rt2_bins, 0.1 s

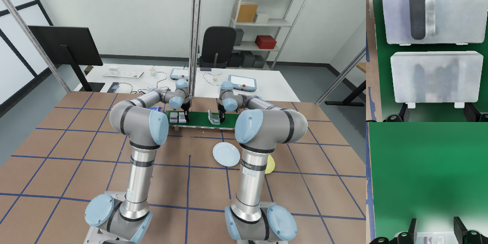R 673 -230 85, 0 -7 -100, -100 2 0, 50. L 678 24 83, 0 -17 -99, 100 6 -1, 72. Camera -115 29 936, 66 3 -75, 6 -100 2

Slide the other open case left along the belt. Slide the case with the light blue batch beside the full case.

0 128 128 128 128 128 128 110 128 126 130 128 128 128 46
